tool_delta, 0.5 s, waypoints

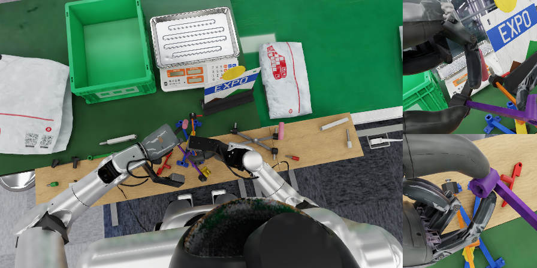R -43 855 120, -76 32 -56, -25 65 72, 17, tips 64 142 99, 66 141 131, 26 100 80, 23 99 84, 8 124 87. L -89 830 141, 26 93 27, -74 37 -56, 18, tips 38 -135 107, 22 -133 144, -11 -109 87, -17 -111 85, -26 -133 88. Camera 1008, 0 98 22, 100 0 0

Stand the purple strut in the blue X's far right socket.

R460499404504545529483 L462520526492506497504t500500500i500501500
